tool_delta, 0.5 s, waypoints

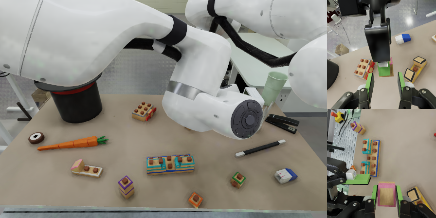R 88 389 561, -30 80 -52, -15 50 85, 31. L 94 376 522, -15 50 85, 94 34 -3, 44. Camera 562, 1 62 78, 100 -1 0

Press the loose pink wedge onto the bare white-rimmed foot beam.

R493494494498499500469 L499499497500500500499
